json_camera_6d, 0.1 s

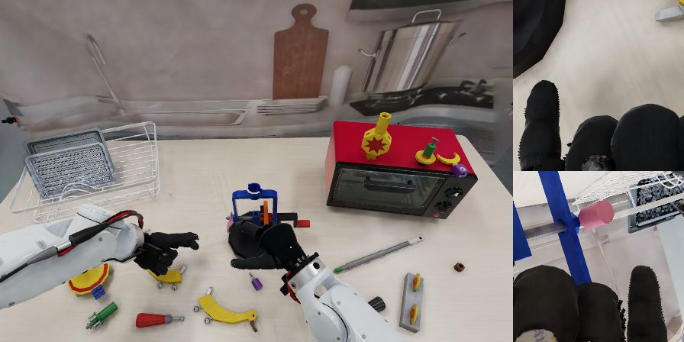R -41 167 625, -94 26 24, 11 87 -48, 52, tips -23 -121 197, -14 -193 196, -4 -127 90, 6 -125 86, 10 -127 69. L -148 175 679, 97 -9 24, -13 62 77, 29, tips -27 139 190, -21 171 182, -11 134 94, -1 132 79, 10 126 67. Camera 697, -3 -69 -72
{"right": {"position": [-0.041, 0.167, 0.625], "rotation": [0.334, 0.426, 0.841, 0.115, 0.867, -0.485], "gripper": 0.052, "thumb": [-0.023, -0.121, 0.197], "index": [-0.014, -0.193, 0.196], "middle": [-0.004, -0.127, 0.090], "ring": [0.006, -0.125, 0.086], "little": [0.010, -0.127, 0.069]}, "left": {"position": [-0.148, 0.175, 0.679], "rotation": [0.219, 0.776, -0.592, -0.128, 0.624, 0.771], "gripper": 0.029, "thumb": [-0.027, 0.139, 0.190], "index": [-0.021, 0.171, 0.182], "middle": [-0.011, 0.134, 0.094], "ring": [-0.001, 0.132, 0.079], "little": [0.010, 0.126, 0.067]}}

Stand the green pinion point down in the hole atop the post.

{"right": {"position": [-0.040, 0.167, 0.625], "rotation": [0.334, 0.426, 0.841, 0.115, 0.867, -0.485], "gripper": 0.053, "thumb": [-0.023, -0.121, 0.197], "index": [-0.014, -0.193, 0.196], "middle": [-0.004, -0.127, 0.090], "ring": [0.006, -0.125, 0.086], "little": [0.010, -0.127, 0.069]}, "left": {"position": [-0.174, 0.201, 0.668], "rotation": [0.184, 0.845, -0.502, -0.249, 0.534, 0.808], "gripper": 0.031, "thumb": [-0.027, 0.139, 0.190], "index": [-0.021, 0.171, 0.182], "middle": [-0.011, 0.134, 0.094], "ring": [-0.001, 0.132, 0.079], "little": [0.010, 0.126, 0.067]}}
